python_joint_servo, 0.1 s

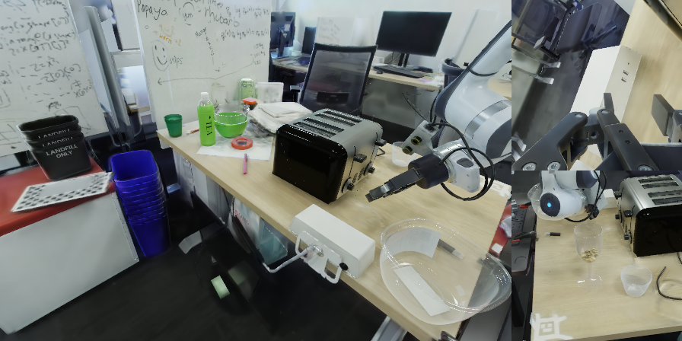R joints -31 24 0 -142 82 113 69, 449 -27 96, 44 79 -42, 34 -58 -74, 42. Camera 263 514 468, 65 -54 -54, -63 -78 3
arm.servo_j([-0.543, 0.426, 0.002, -2.471, 1.426, 1.975, 1.209])
arm.gripper.move(0.042)

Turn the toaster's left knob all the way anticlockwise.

arm.servo_j([-0.596, 0.528, 0.023, -2.496, 1.830, 1.964, 1.278])
